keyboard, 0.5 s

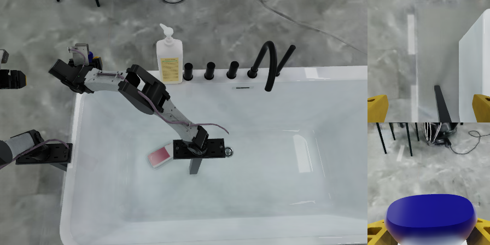R -370 885 614, -6 44 90, 100 1 6, 55. L -607 817 471, -1 92 40, 100 -1 4, 74. Camera 1495, 1 93 36, 100 -2 0

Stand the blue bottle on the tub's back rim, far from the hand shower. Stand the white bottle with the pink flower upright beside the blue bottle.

R> r1 x40 L> x1
